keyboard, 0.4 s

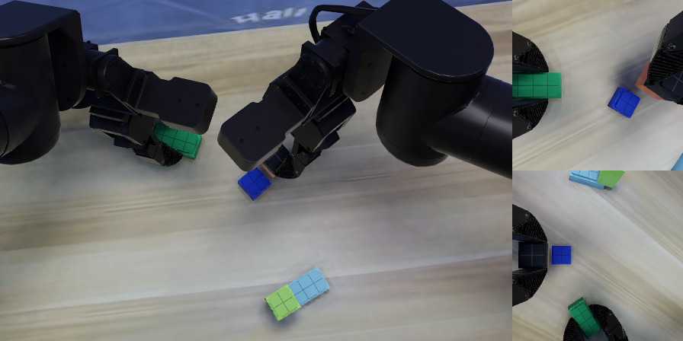R 22 884 188, -25 95 -21, -66 -1 75, 31. L -106 951 223, 31 95 -9, -29 0 -96, 30. Camera 972, 0 98 19, 100 0 0

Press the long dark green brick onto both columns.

R> a9 f8 s6 x31 L> x30
